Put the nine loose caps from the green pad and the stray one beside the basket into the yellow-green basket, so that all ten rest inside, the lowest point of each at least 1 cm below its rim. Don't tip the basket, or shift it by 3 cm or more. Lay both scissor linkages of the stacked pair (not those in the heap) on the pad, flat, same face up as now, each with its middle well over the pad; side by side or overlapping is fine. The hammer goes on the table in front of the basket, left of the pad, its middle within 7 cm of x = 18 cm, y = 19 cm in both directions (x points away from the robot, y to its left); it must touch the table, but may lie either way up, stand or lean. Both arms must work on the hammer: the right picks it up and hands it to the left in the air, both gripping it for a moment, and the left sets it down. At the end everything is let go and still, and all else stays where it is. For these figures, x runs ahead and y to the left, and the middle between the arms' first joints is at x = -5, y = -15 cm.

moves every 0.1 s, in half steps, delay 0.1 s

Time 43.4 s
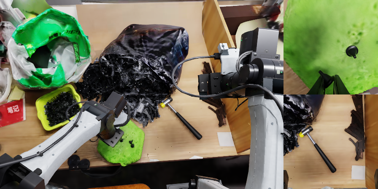C561 R556620328497589546600500507098 L474678304493600500581505442013

L334468589549586526500
L328484572544594534500
L329488564536592535500
L337488563530590534500
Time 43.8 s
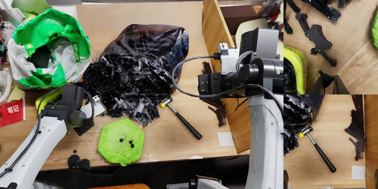C561 R556620328497589546600500507098 L443674322488593535557535426013

L358496561519572523500
L376510561509556511500
L420524559506540503500
L455524559512528501500
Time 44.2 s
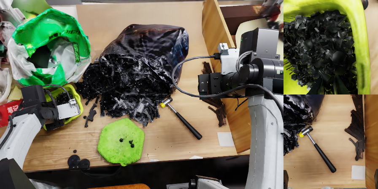C561 R556620328497589546600500507098 L417678329488589543531545416013

L487510539510520499500
L495496524508512497500
L496482518509506495500
L494480515509504495500
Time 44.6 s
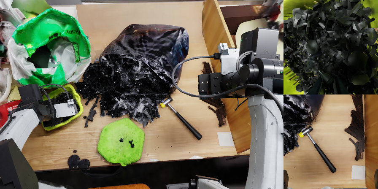C561 R556620328497589546600500507098 L414683333491589545522546414013

L494480515509502495500
L492480515509502495500
L494482515506500497500
L497486512
